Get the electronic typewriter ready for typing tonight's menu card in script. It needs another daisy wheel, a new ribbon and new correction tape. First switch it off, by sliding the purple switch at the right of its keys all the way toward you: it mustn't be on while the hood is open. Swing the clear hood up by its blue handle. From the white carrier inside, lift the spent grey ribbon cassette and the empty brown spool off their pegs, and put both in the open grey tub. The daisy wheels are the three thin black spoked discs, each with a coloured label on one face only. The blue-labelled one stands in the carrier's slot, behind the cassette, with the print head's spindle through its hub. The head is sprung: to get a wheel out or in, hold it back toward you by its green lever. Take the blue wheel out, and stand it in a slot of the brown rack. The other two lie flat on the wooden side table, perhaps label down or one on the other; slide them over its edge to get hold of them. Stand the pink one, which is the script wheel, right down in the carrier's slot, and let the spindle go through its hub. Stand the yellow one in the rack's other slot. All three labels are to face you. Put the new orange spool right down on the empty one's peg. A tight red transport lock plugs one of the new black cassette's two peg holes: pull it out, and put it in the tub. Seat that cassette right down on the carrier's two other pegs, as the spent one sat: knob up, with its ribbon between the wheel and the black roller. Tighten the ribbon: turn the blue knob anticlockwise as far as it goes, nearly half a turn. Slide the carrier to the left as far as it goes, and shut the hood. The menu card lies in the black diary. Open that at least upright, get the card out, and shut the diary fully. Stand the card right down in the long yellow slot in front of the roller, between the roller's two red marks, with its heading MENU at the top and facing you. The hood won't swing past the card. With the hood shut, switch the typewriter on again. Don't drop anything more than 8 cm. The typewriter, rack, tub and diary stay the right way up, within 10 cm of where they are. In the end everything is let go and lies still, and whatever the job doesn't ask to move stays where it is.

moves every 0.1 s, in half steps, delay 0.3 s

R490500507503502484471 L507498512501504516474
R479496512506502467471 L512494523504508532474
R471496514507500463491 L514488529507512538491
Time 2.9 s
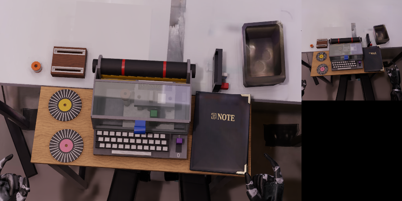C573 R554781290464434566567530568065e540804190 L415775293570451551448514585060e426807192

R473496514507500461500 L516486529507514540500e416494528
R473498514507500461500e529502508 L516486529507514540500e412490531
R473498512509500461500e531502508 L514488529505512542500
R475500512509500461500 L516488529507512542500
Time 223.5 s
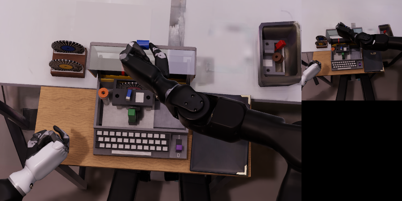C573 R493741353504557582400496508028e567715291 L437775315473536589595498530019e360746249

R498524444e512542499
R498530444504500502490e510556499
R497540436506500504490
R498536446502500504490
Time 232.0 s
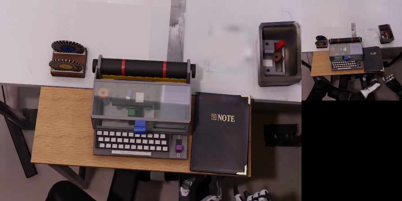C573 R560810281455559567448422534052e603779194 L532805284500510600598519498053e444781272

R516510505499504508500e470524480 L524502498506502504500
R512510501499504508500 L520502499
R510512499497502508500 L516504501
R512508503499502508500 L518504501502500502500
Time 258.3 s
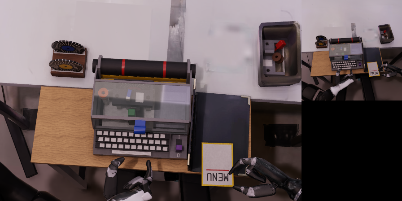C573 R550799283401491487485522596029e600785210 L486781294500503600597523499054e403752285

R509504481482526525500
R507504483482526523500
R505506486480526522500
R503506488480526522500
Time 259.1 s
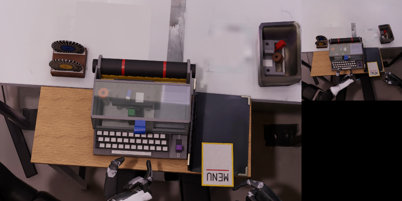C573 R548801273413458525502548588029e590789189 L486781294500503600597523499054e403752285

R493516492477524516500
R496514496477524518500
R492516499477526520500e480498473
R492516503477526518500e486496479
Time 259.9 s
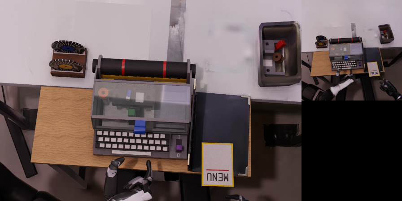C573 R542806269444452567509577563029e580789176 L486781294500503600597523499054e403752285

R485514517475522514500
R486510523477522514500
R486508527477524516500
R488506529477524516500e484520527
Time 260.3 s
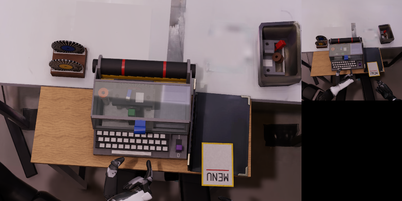C573 R537809271463460584507589545029e573792174 L486781294500503600597523499054e403752285

R496500522487514509500e516508529
R500498522490508503500
R506502524486512503500
R502498524486514505500e508512531
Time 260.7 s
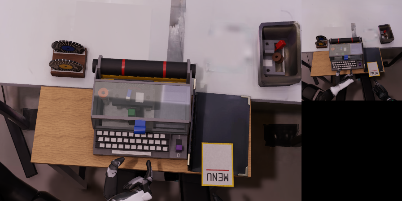C573 R531811274479472594499596529029e567795176 L486781294500503600597523499054e403752285

R501494520492510503500e522506530
R503496518492506503500
R505500520486510505500
R504498522484514505500
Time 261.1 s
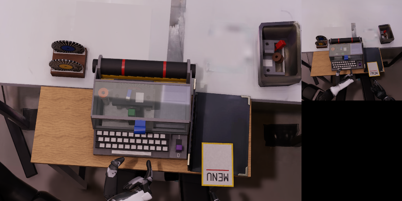C573 R530812277487481597496598519029e567797181 L486781294500503600597523499054e403752285

R501492520492512505500
R505490516500506502500e507504519
R511494509e517500515
R513496507
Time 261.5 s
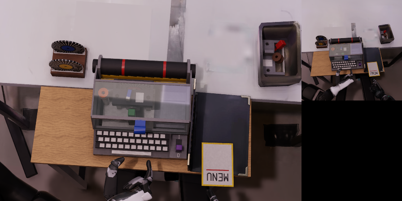C573 R529812279494491599492599509029e566799184 L486781294500503600597523499054e403752285

R513496509
R511496507
R508498505
R506498504
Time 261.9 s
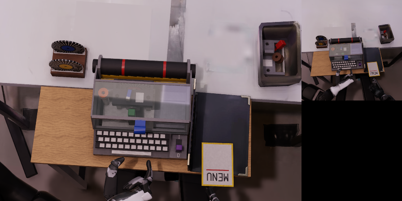C573 R529811279495490599491599509029e567799185 L486781294500503600597523499054e403752285

R504500502
hold
hold
R503500510500500500494
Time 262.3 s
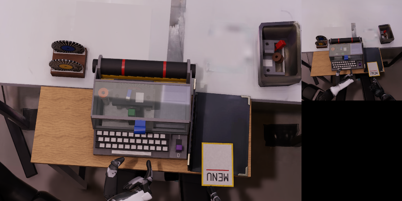C573 R530811280495490599492599509029e567799186 L486781294500503600597523499054e403752285

R503502518500502500494
R503502520
R501502514
R499502512
R499502514
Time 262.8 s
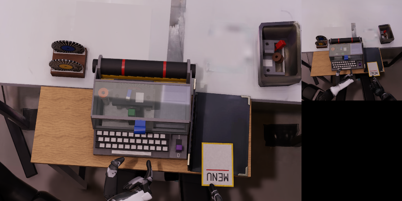C573 R530811282496490599493599510025e567800188 L486781294500503600597523499054e403752285

R499504516
R499502514
R499502508
R498502502
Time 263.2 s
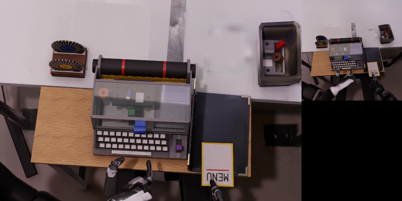C573 R531811285496490599493599510025e567801191 L486781294500503600597523499054e403752285

hold
hold
hold
R498502500498502500478
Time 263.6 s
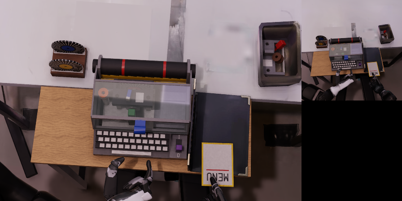C573 R531811286496489599493599510025e567801192 L486781294500503600597523499055e403752285

R498500500500502500478
hold
hold
hold
hold
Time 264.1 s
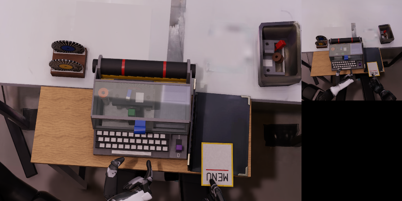C573 R530811286496490599493599509002e567801192 L486781294500503600597523499055e403752285

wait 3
R510500497500484500500
R520498497500468500500
R536500497500464494500
R542500499501464490500e636438542
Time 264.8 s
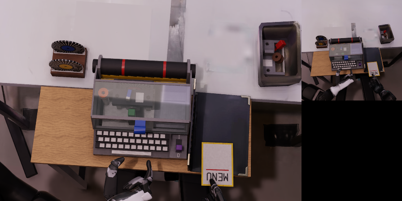C573 R529811285493490599490599510002e571800193 L486781294500503600597523499055e403752285

R538502499501462492500e632428550
R542506499501460490500
R542504503501462490500
R538502503499464492500e587426560
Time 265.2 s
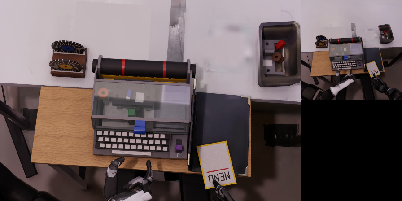C573 R534810283468489594486599507002e589792198 L486781294500503600597523499055e403752285

R536500505500464494500e579424566
R539500509501466492500
R533500512501478492500
R525498510502480494500e543436561
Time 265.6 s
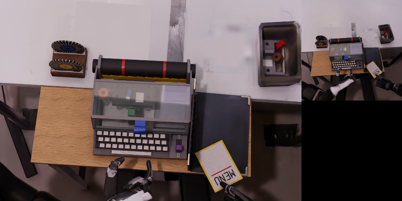C573 R540811282444488582486599504002e605780208 L486781294500503600597523499055e403752285

R521498506500474496500
R527498512501476492500
R527496518503472492500
R521496516502466496500e516420603
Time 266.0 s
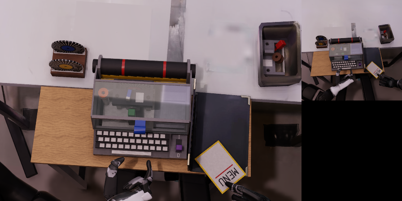C573 R544811282431488571485599502002e613768220 L486781294500503600597523499055e403752285

R520494521504478494500
R516494523505494492500
R509496513
R504500502
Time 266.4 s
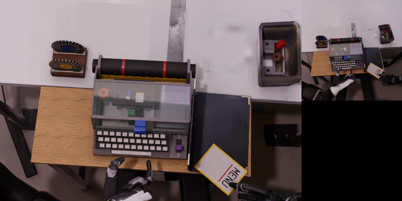C573 R548811283418489556486599499002e617758232 L486781294500503600597523499055e403752285

hold
hold
hold
hold
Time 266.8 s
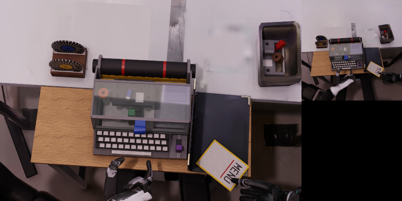C573 R549811284418489557488599501002e617755235 L486781294500503600597523499055e403752285

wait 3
R500500500500500500522
R500500500500500500522
R500500500500500500512
hold
hold
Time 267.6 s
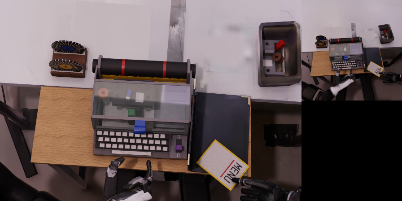C573 R549811284418489557488599501014e617755235 L486781294500503600597523499055e403752285

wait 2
R500500500500516500500
R498500500500532500500
R495500488498538502500
R493502486498538502500e505506465
R495502484498538502500e502512468
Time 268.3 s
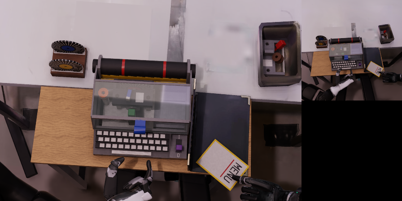C573 R549811286425490566489599503015e617756232 L486781294500503600597523499055e403752285

R495502486498536502500
R495502486496538502500
R493502488496538504500
R489500489498536506500
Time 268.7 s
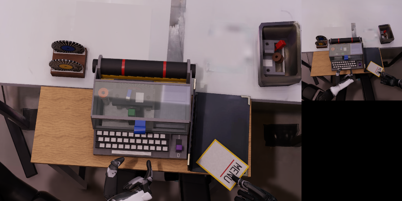C573 R548811285446490584491599507015e617759226 L486781294500503600597523499055e403752285

R489502489498538504500e466570442
R487502489498538506500e453582435
R485506485499540508500
R485508485497540508500
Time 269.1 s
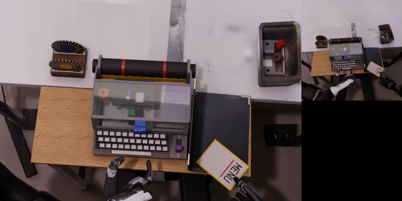C573 R547811286471490595495599509015e614767218 L486781294500503600597523499055e403752285

R481506487499540508500
R483506487499540510500
R481510485497540512500
R483506491499526510500e412556454
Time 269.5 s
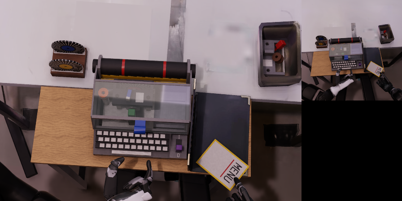C573 R546811286498489599499599511015e602782207 L486781294500503600597523499055e403752285

R483504493499510510500e454526477
R492502497
hold
hold
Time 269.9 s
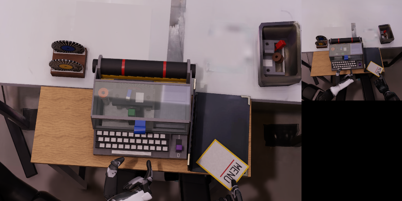C573 R543812286516490598495599511015e587793198 L486781294500503600597523499055e403752285

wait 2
R496498502500500500481
R492496503500500500481
R492496503e477512492
R494496502e481510491
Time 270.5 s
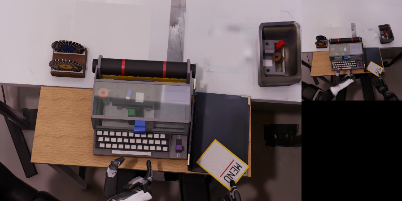C573 R543812285516491598495599510005e586794197 L486781294500503600597523499055e403752285

hold
hold
Re481508487
Re481508487
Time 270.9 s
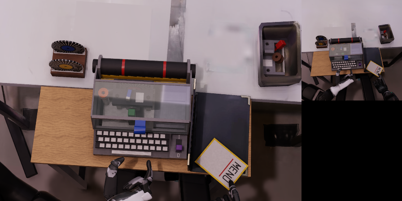C573 R542811286516491598495599510002e583795196 L486781294500503600597523499055e403752285

hold
hold
hold
hold
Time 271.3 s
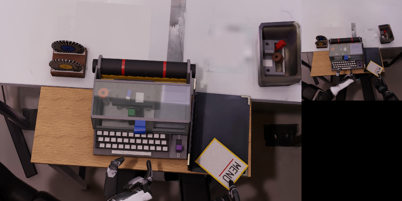C573 R542811286516490598495599510002e581796195 L486781294500503600597523499055e403752285

R506486496
R511472489
R514458495506494494500e495498480
R516452501511490485500e495498482
R510472499507496491500
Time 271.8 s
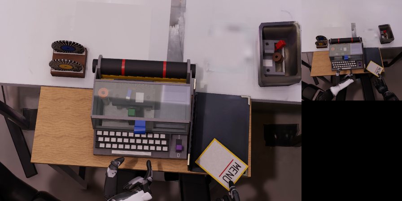C573 R543809285517491598495599510002e581796194 L486781294500503600597523499055e403752285

R502492500
hold
hold
R507470514511492491500
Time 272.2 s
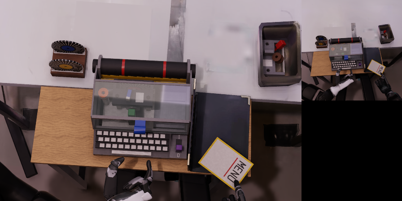C573 R544803285511485598500599515002e582795193 L486781294500503600597523499055e403752285

R512442527523482482500
R519418539528478478500
R523414542528478478500e557472542
R520410547530478478500e556470548
R518410549528480476500
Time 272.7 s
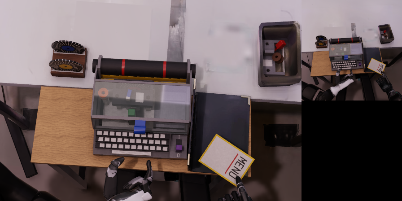C573 R546796288501474597506596526002e587793196 L486781294500503600597523499055e403752285

R508406552528478474500
R500400552528478474500
R488406553526478472500
R480410552526478470500
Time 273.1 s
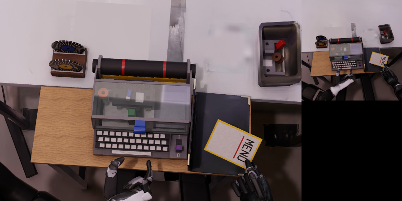C573 R549780296482459589515588544002e598786207 L486781294500503600597523499055e403752285

R472420550524480470500
R468430551522480470500
R462440549520480468500
R460446549522482466500
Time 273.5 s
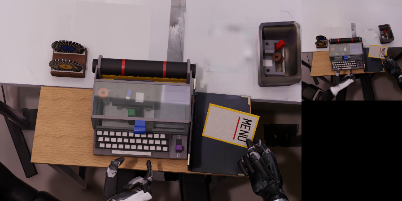C573 R546766305461451578523576560002e605779222 L486781294500503600597523499055e403752285

R453452546520484466500
R449460544518484467500e509436590
R449464544518484467500e509426588
R453464546519484464500
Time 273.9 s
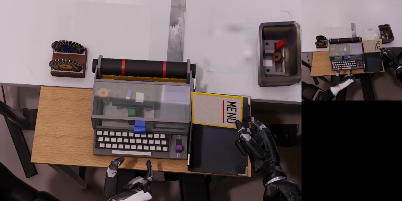C573 R539758313440454566531562572002e606771238 L486781294500503600597523499055e403752285

R451466544519484464500
R447474540516484467500
R443478538514484467500e483430573
R443478538516484467500e481422572
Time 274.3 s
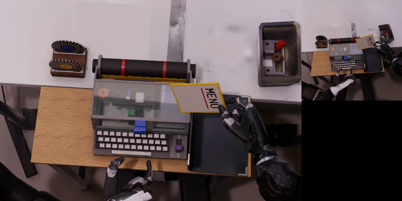C573 R531755322424465554537546581002e606760253 L486781294500503600597523499055e403752285

R449474538517484465500
R451474540517486465500
R447484536513484465500
R444488532514484467500e464426557
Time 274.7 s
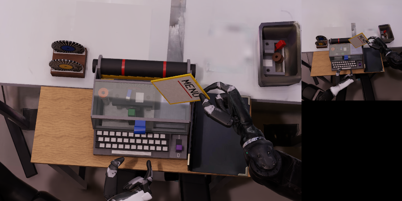C573 R523754329412480544537529588002e602750265 L486781294500503600597523499055e403752285

R448488532516484467500e462416553
R448484530515484465500
R450484530515486465500
R450488528513486465500
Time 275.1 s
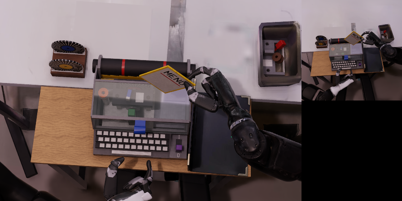C573 R515755335406500533533513593002e595738275 L486781294500503600597523499055e403752285

R454496524513486465500e447416536
R457494521513486465500
R469488512510490477500
R473494510509492481500
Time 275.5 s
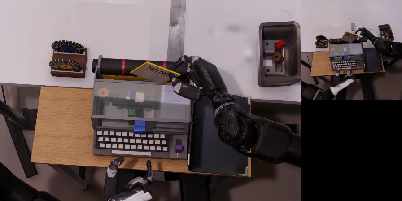C573 R508755341406522526526498597002e587725282 L486781294500503600597523499055e403752285

R479506510506490479500e463450513
R481510509506492477500e461448513
R482494507507494485500
R482494505505494488500
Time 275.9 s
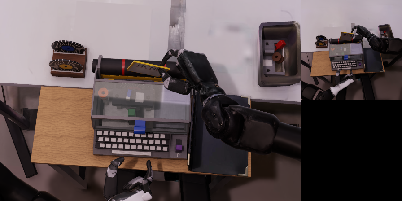C573 R504756344409535521518489598002e580716286 L486781294500503600597523499055e403752285

R486504505505494486500
R488510505505494484500e464458507
R488510505503494484500e458452505
R486498507507494485500
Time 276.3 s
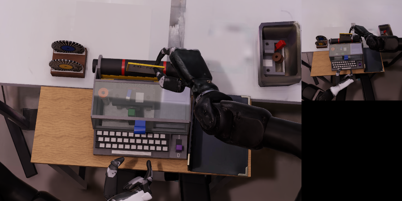C573 R502756345412544519513483598002e575709288 L486781294500503600597523499055e403752285

R488490505506496494500
R494496500
hold
hold
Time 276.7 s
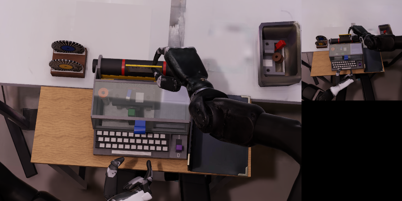C573 R501757346416551518509480598002e570705288 L486781294500503600597523499055e403752285

hold
R498510502498502502500
R500522502494502502500
R500532506490502503500
R501536510486502501500e476494506
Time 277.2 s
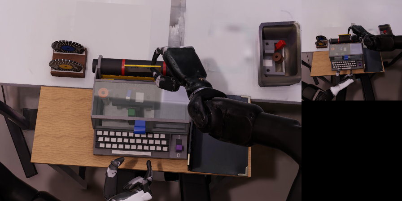C573 R500757346416551518509480598002e569705289 L486781294500503600597523499055e403752285

R501538512484500501500e468488506
R497530514488498499500
R495520514490500501500
R497520510490500501500
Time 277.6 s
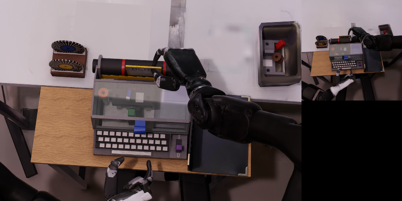C573 R501765347415552514510490599002e567706290 L486781294500503600597523499055e403752285

R501524508492502501500e480500505
R501524508492502501500e478498506
R498520506492500499500
R496512506494498500500
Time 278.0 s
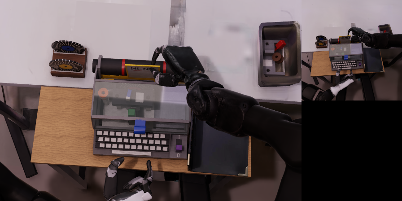C573 R501768350415551510510497599002e563706291 L486781294500503600597523499055e403752285

R498512506
R500514506494500500500
R500516506494502500500
R500516506494502502500
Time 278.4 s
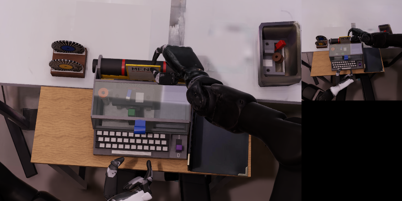C573 R500771351415552508509501600002e561707291 L486781294500503600597523499055e403752285

R500512502e488500503
R502508502e490496501
R500506498
R500506498
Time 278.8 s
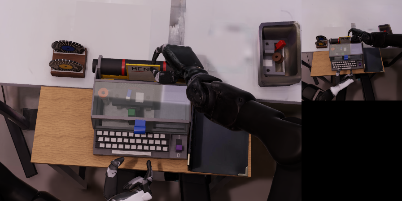C573 R501773352414551506510504599002e560708292 L486781294500503600597523499055e403752285

R500506498
R500506498
R500506498
R500506498
R502506500
R502504500
R500504498
R502504498
R502504500
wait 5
R500504498500500498540
R502502498500500498540
R500500498500500500540
R498488504502500502524
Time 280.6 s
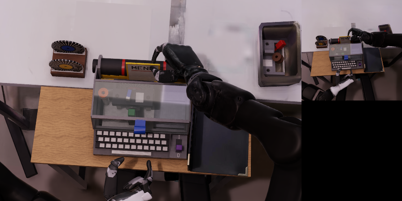C573 R501773352415552507510504599014e559707292 L486781294500503600597523499055e403752285

R498488504502500502512
R498490502
R498492502
R500494502
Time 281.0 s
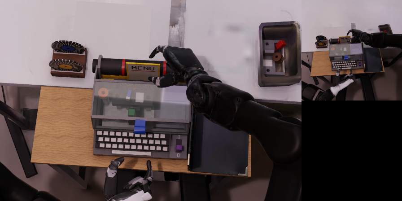C573 R501775351415553506510505599052e559708292 L486781294500503600597523499055e403752285

hold
R506474500
R508448499
R516430503500490500500
